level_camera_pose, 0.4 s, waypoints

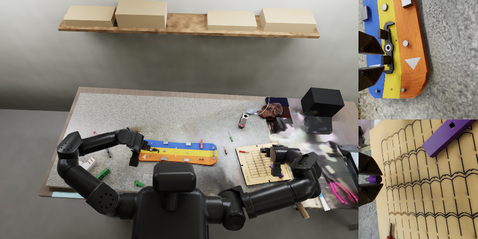R 542 1284 571, 1 86 50, -100 -1 3, 13. L -215 1280 589, 7 95 32, -98 0 21, 20. Camera 1344, 0 85 53, 100 0 0
R635821393501586550400499503013 L446820397507595532402500521020

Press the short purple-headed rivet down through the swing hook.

R635821393501587550400499503000 L436814398507594532402500521020
